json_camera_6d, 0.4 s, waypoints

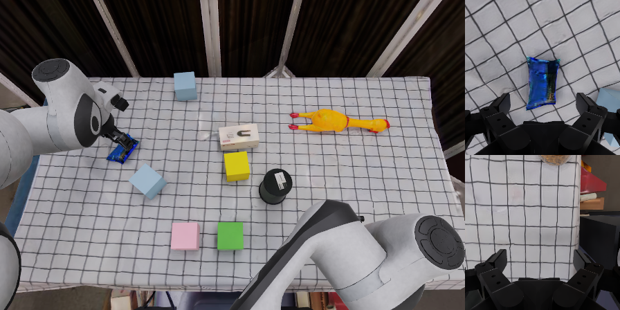R 276 232 659, 1 36 93, -2 93 -36, 85. L -355 -44 825, -1 37 93, 87 47 -17, 85. Camera 838, 1 -37 -93
{"right": {"position": [0.276, 0.232, 0.659], "rotation": [1.000, 0.017, -0.018, -0.022, 0.932, -0.362], "gripper": 0.085}, "left": {"position": [-0.355, -0.044, 0.825], "rotation": [0.496, -0.804, 0.329, 0.868, 0.465, -0.172], "gripper": 0.085}}

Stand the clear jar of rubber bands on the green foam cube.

{"right": {"position": [0.302, 0.210, 0.639], "rotation": [0.983, 0.180, -0.029, -0.179, 0.922, -0.343], "gripper": 0.085}, "left": {"position": [-0.355, -0.044, 0.825], "rotation": [0.496, -0.804, 0.329, 0.868, 0.466, -0.171], "gripper": 0.085}}
